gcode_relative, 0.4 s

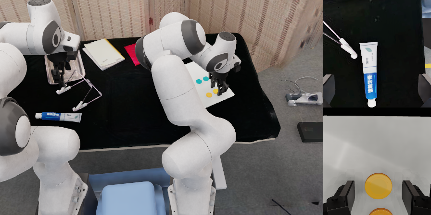R 518 -386 27, 0 0 -100, -87 -49 0, 49. L 325 245 301, -2 -1 -100, -100 2 2, 85. Camera -498 -147 1190, 61 2 -79, 3 -100 0

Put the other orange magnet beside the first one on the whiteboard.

T1 G91 G1 X1.2 Y4.1 Z30.0 A0.0 B0.0 C0.0 S64.3
